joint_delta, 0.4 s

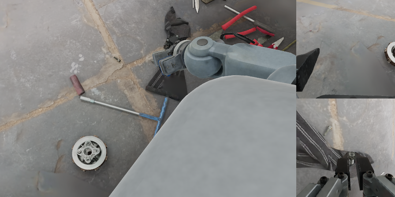R joints -88 51 24 102 -38 -36 -29, 360 -425 130, 52 -24 -82, 72 -40 57, 10. L joints 115 -74 -29 -123 -10 14 -1, 295 202 237, 80 -14 -58, -16 -99 1, 101. Camera 88 28 1203, 19 -25 -95, -80 -61 0

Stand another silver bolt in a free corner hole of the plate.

R465617541539475543528490
